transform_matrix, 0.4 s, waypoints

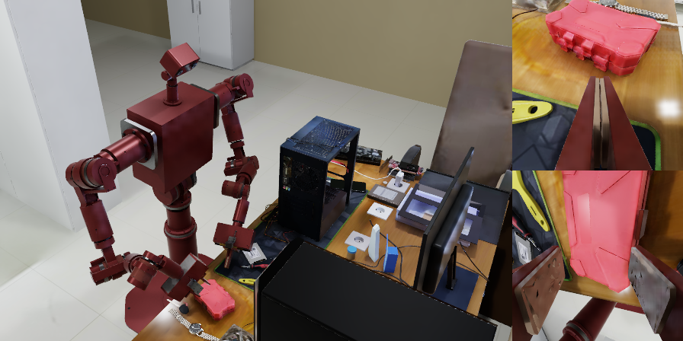R 383 -311 91, 16 51 -84, -24 -81 -54, 42. L 373 -155 62, 23 -78 -58, -96 -28 0, 0. Base. Camera 1117 -1092 1292, -45 69 -56, 84 55 0
right matrix: 0.958 -0.241 0.157 0.383 -0.288 -0.808 0.514 -0.311 0.003 -0.537 -0.843 0.091; gripper: 0.042
left matrix: 0.164 -0.960 0.228 0.373 -0.556 -0.281 -0.782 -0.155 0.815 0.002 -0.580 0.062; gripper: 0.000
base: 0.000 0.000 0.000

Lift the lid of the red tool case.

right matrix: 0.955 -0.254 0.152 0.374 -0.296 -0.800 0.522 -0.309 -0.012 -0.544 -0.839 0.053
left matrix: 0.162 -0.960 0.227 0.395 -0.557 -0.279 -0.783 -0.195 0.815 0.001 -0.580 0.034
